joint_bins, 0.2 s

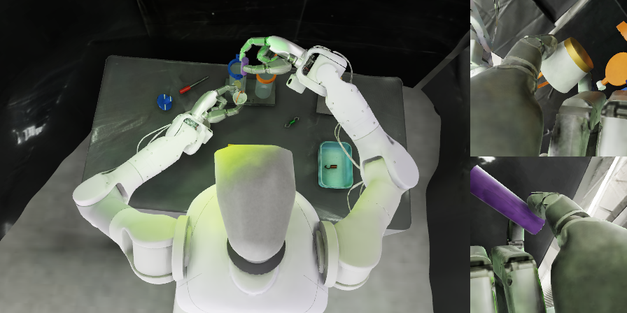R joints 70 -34 38 87 -52 24 -4, 485 36 440, -33 91 -27, -94 -34 -1, 16, tips -44 -82 196, -43 -106 196, -25 -78 96, -5 -81 91, 14 -87 81. L joints 43 -49 24 96 -63 -22 9, 488 45 203, 19 -96 -22, 98 20 -1, 38, tips -48 72 197, -48 120 198, -26 76 99, -5 79 94, 13 84 83. Camera -35 50 1285, 29 0 -96, 4 -100 1

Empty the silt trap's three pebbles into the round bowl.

128 128 128 128 128 128 128 0 128 128 128 128 128 128 128 128 128 128 128 128 128 128 128 128 128 128 128 128 128 128 104 128 128 128 128 128 128 128 128 128 128 128 128 128 128 128
